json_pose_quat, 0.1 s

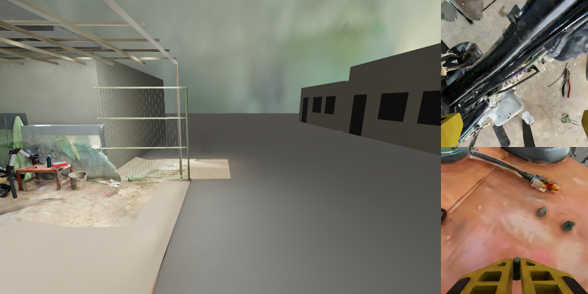R 177 -736 59, 61 -42 -67, -44 -88 16, 5. L 273 359 305, 43 0 -90, 3 -100 1, 94. Camera -4521 732 1173, 48 -85 -22, -87 -49 0
{"right": {"position": [0.177, -0.736, 0.059], "rotation": [0.163, 0.896, -0.177, 0.374], "gripper": 0.005}, "left": {"position": [0.273, 0.359, 0.305], "rotation": [0.001, 0.975, 0.015, 0.222], "gripper": 0.094}}

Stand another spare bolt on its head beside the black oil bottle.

{"right": {"position": [0.144, -0.766, 0.108], "rotation": [0.264, 0.785, -0.204, 0.521], "gripper": 0.000}, "left": {"position": [0.273, 0.359, 0.306]}}
